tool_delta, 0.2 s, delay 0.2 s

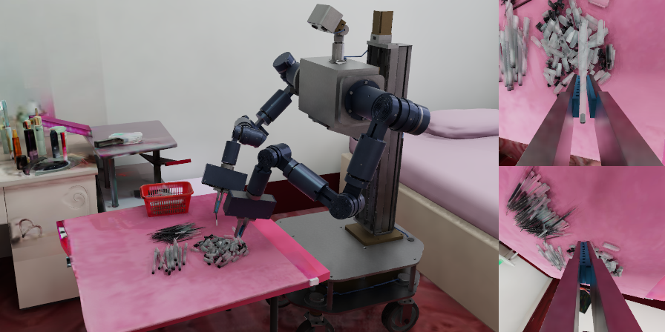R -125 823 1772, -25 86 -44, 95 30 6, 1. L -37 824 1581, -31 94 12, 91 26 33, 8. Camera 908, 0 34 94, 100 0 0

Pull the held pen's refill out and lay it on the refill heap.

R521469519509512565499 L498499501500500500492
